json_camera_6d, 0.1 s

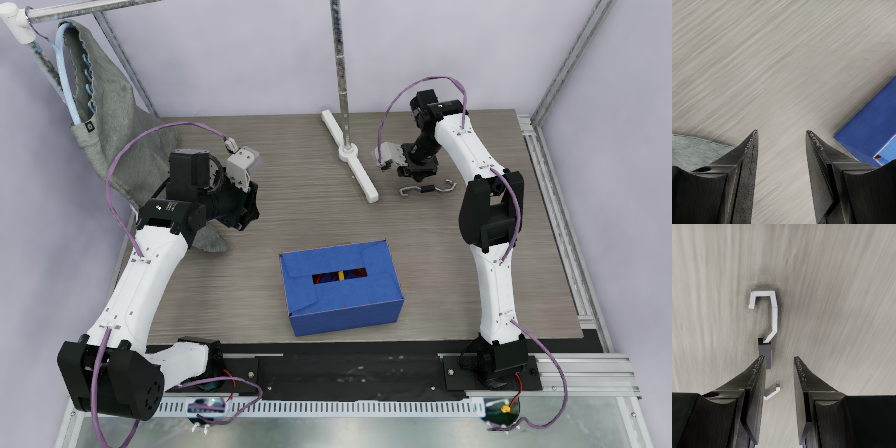R 212 -131 1092, -25 41 88, -20 -91 37, 22. L -184 -34 881, 45 -21 87, 82 49 -31, 36. Camera 950, -2 -51 -86
{"right": {"position": [0.212, -0.131, 1.092], "rotation": [-0.947, 0.083, -0.311, -0.200, -0.909, 0.366], "gripper": 0.022}, "left": {"position": [-0.184, -0.034, 0.881], "rotation": [0.359, -0.847, -0.393, 0.816, 0.489, -0.308], "gripper": 0.036}}

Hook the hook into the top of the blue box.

{"right": {"position": [0.210, -0.129, 1.099], "rotation": [-0.950, 0.067, -0.306, -0.185, -0.909, 0.374], "gripper": 0.023}, "left": {"position": [-0.184, -0.034, 0.881], "rotation": [0.360, -0.847, -0.392, 0.816, 0.489, -0.307], "gripper": 0.036}}
